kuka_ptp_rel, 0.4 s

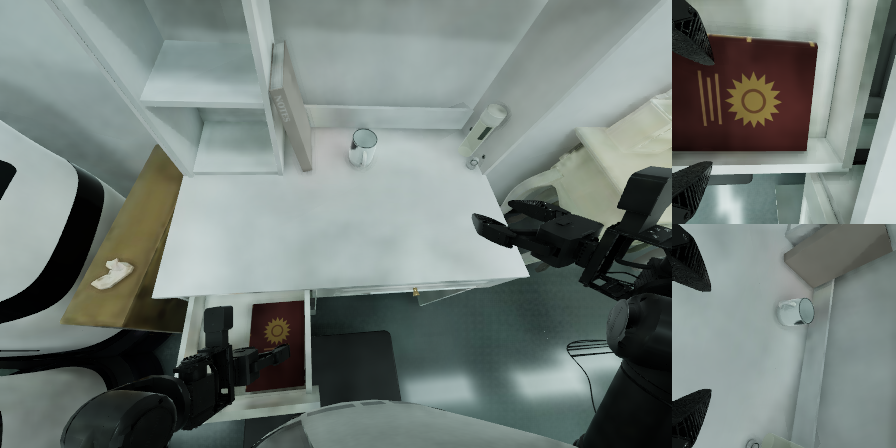R joints 19 -7 -27 -153 18 70 60, 376 -326 225, 78 24 -58, 29 -96 -1, 92. L joints 38 17 0 -121 46 61 10, 152 151 -94, 24 -36 -90, 0 -93 37, 92. Camera 154 42 621, 44 -11 -89, -8 -99 8

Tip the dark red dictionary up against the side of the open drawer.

L: PTP_REL {A1 0.06, A2 2.26, A3 1.54, A4 2.84, A5 0.03, A6 -2.56, A7 -5.42}
